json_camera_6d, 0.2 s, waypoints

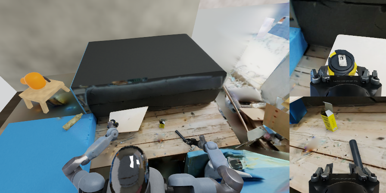R 423 458 1316, -48 10 87, 84 -22 49, 41. L -344 295 1352, -23 -7 97, 95 -25 21, 72. Camera 1387, -3 -69 -72
{"right": {"position": [0.423, 0.458, 1.316], "rotation": [-0.243, -0.970, -0.027, 0.842, -0.225, 0.490], "gripper": 0.041}, "left": {"position": [-0.344, 0.295, 1.352], "rotation": [-0.229, -0.966, -0.121, 0.945, -0.250, 0.208], "gripper": 0.072}}

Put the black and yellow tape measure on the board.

{"right": {"position": [0.451, 0.464, 1.315], "rotation": [-0.282, -0.959, -0.027, 0.846, -0.262, 0.464], "gripper": 0.042}, "left": {"position": [-0.336, 0.273, 1.365], "rotation": [-0.222, -0.966, -0.134, 0.947, -0.246, 0.204], "gripper": 0.030}}
